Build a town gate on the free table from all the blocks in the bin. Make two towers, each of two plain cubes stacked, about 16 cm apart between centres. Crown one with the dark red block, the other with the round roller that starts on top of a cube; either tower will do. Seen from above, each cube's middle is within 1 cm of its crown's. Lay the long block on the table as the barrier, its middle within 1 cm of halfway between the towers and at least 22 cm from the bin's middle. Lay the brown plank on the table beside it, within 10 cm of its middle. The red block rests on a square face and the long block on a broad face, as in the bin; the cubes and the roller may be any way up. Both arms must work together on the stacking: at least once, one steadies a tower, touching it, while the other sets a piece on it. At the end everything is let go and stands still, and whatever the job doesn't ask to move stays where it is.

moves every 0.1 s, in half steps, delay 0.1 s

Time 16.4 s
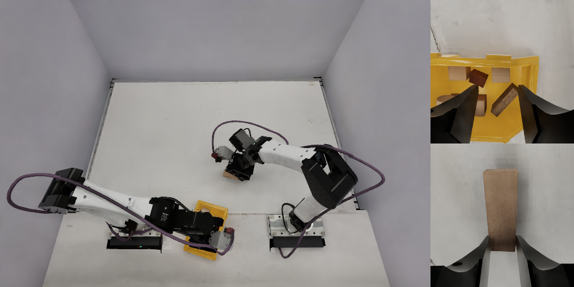C562 R524736337467594502526507596030 L494718276561578486474503403050

R495496505
R496496503
R498496502
R498496502
R498496502
R498496502
R498496502
R498496502
hold
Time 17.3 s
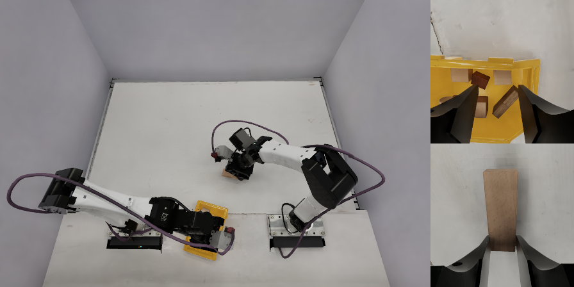C562 R523736338465594502524507597030 L494718276562577487475504403050

hold
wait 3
R504506497498506498490 L499510494500500498500
R506512499496512499490 L502518488499500496500
R506522499496512499490 L502536490
R506530499496510499490 L502554498
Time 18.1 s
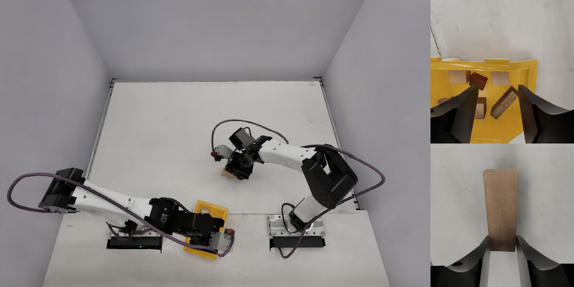C562 R523735338465594502526507596030 L495718275563577486474504404050

R506536497496508499490 L501570506
R507536493496506499490 L503572508
R509532491 L507552507
R510530488 L511542506499496494500
R511528490 L513534504499496492500
